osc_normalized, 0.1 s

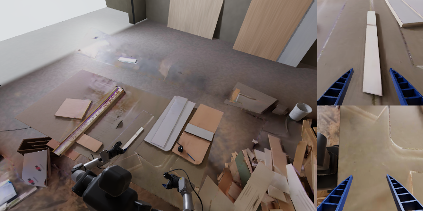R 350 -230 117, 6 64 -77, 100 -9 1, 72. L 498 344 32, 84 -12 -54, -15 -99 0, 76. Camera -96 -379 1641, 61 30 -74, 44 -90 0

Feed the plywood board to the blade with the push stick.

[0.000, 0.000, 0.000, 0.000, 0.000, 0.000, -0.40, 0.004, -0.002, 0.004, 0.004, -0.001, -0.003, -0.50]
